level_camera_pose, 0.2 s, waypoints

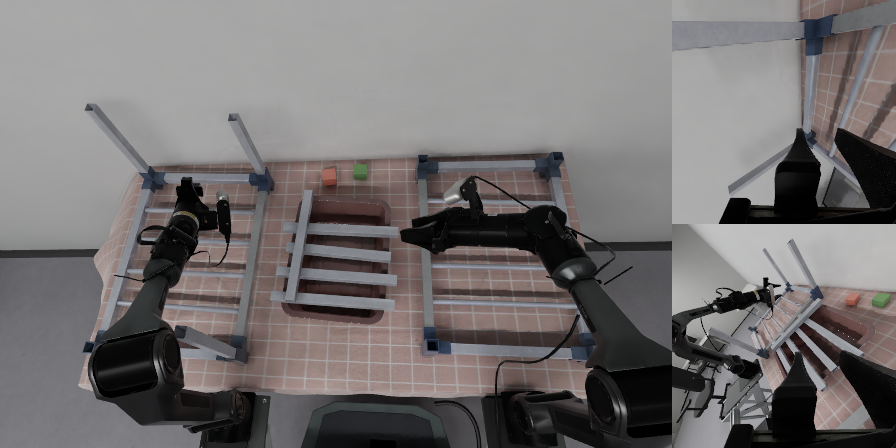R 80 683 302, -88 42 23, 46 61 65, 49. L -396 771 445, -18 57 80, -15 79 -60, 45. Camera 941, -8 90 42, 100 9 0
R520671326412542523546561565049 L401693361482557580485579440045

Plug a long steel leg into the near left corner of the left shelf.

R520671326412542522545561565050 L409693357482563576510578438044
